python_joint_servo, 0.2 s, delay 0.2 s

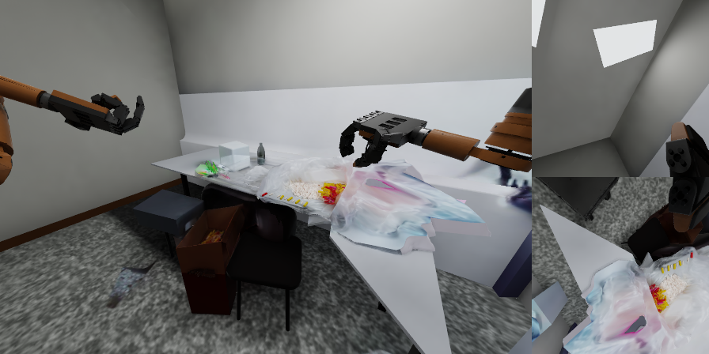R joints 52 29 -22 -100 35 30 66, 683 -293 393, 26 16 -95, -97 5 -25, 61, tips -95 -72 151, -111 -134 154, -86 -152 151, -37 -90 42, -19 -109 34. L joints -62 41 -166 -5 -133 -121 31, 783 515 582, 79 -12 60, -9 -99 -8, 61, tips -96 72 151, -110 134 153, -87 153 151, -37 91 42, -19 109 34. Torso joints 316. Base. Camera 84 -3 570, 93 2 -38, 2 -100 0
right.servo_j([0.903, 0.499, -0.386, -1.740, 0.603, 0.519, 1.151])
right.gripper.move(0.061)
right.move_thumb(-0.095, -0.072, 0.151)
right.move_index(-0.111, -0.134, 0.154)
right.move_middle(-0.086, -0.152, 0.151)
right.move_ring(-0.037, -0.090, 0.042)
right.move_little(-0.019, -0.109, 0.034)
left.servo_j([-1.086, 0.720, -2.890, -0.083, -2.321, -2.109, 0.549])
left.gripper.move(0.061)
left.move_thumb(-0.096, 0.072, 0.151)
left.move_index(-0.110, 0.134, 0.153)
left.move_middle(-0.087, 0.153, 0.151)
left.move_ring(-0.037, 0.091, 0.042)
left.move_little(-0.019, 0.109, 0.034)
torso.move(0.316)
base.move(0.000, 0.000, 0.000)

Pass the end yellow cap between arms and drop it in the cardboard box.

right.gripper.move(0.060)
right.move_ring(-0.038, -0.091, 0.042)
left.gripper.move(0.060)
left.move_thumb(-0.096, 0.071, 0.152)
left.move_index(-0.110, 0.133, 0.153)
base.move(0.020, 0.000, -0.006)
